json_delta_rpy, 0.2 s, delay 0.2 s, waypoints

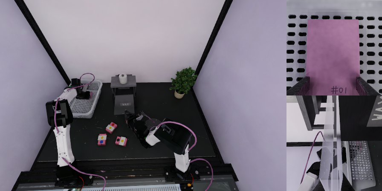R 341 25 150, 86 51 0, 0 0 -100, 8. L 587 384 27, 50 -3 -87, -6 -100 0, 40. Camera -113 -54 847, 65 -4 -76, -4 -100 2

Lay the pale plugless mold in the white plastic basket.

{"right": {"position": {"x": 0.7, "y": -1.9, "z": -0.9}, "rotation": {"roll": 0.3, "pitch": 0.3, "yaw": -0.3}, "grip": 0.00}, "left": {"position": {"x": 5.4, "y": -2.6, "z": 6.9}, "rotation": {"roll": -0.4, "pitch": -1.9, "yaw": -1.2}, "grip": 0.31}}
